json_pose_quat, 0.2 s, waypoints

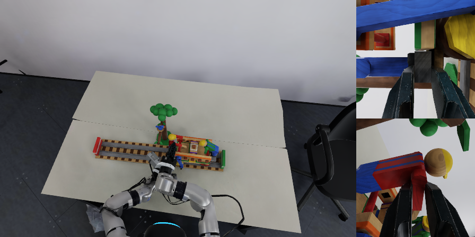R 407 18 202, 99 -16 -4, 0 -25 97, 12. L 405 32 74, 90 -44 0, -1 -1 -100, 16. Camera 49 -21 1073, 49 3 -87, 9 -100 1
{"right": {"position": [0.407, 0.018, 0.202], "rotation": [0.467, 0.604, 0.393, 0.512], "gripper": 0.012}, "left": {"position": [0.405, 0.032, 0.074], "rotation": [0.370, -0.376, 0.600, -0.602], "gripper": 0.016}}

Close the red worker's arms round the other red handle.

{"right": {"gripper": 0.008}, "left": {"rotation": [0.369, -0.375, 0.600, -0.602], "gripper": 0.014}}
